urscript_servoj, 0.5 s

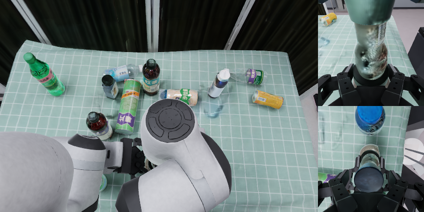R joints 24 -18 14 -152 6 135 75, 321 -8 208, 0 0 -100, -100 -5 0, 74. L joints -27 10 11 -157 -99 121 120, 319 -7 92, 2 -87 -49, -100 -2 0, 61. Camera 218 15 844, 37 -2 -93, 4 -100 4
servoj([0.4127, -0.3110, 0.2375, -2.6610, 0.0994, 2.3535, 1.3062]) # right
rq_move(32) # right
servoj([-0.4664, 0.1796, 0.1995, -2.7409, -1.7283, 2.1032, 2.0918]) # left
rq_move(71) # left

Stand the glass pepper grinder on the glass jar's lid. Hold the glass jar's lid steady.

servoj([0.3848, -0.4627, 0.1769, -2.6593, 0.0968, 2.2012, 1.2221]) # right
rq_move(26) # right
servoj([-0.4668, 0.1815, 0.1998, -2.7403, -1.7267, 2.1090, 2.0913]) # left
rq_move(0) # left
